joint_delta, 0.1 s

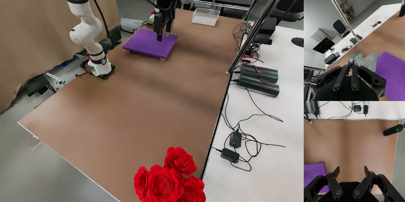R joints 7 9 -11 -77 0 84 -4, 582 -573 489, -1 -2 -100, 0 -100 2, 90. L joints 48 48 -154 -117 73 70 -48, 280 198 634, 76 -6 -64, -44 -77 -45, 12. Camera 816 -1091 779, -30 50 -81, 87 49 -2

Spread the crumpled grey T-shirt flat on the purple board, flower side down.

L506533488487520490512488
